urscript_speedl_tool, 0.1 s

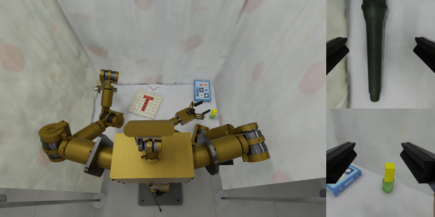R 276 1034 547, 84 19 51, 52 0 -86, 67. L -475 1178 755, -26 94 24, 97 25 7, 91. Camera 1248, -1 89 46, 100 1 0

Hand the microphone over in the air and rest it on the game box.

speedl(in_tool([0.000, 0.000, 0.000, 0.00, 0.00, 0.00]), a=5) # right
rq_move(65) # right
speedl(in_tool([-0.014, 0.001, 0.006, 0.00, 0.00, 0.00]), a=5) # left
rq_move(0) # left
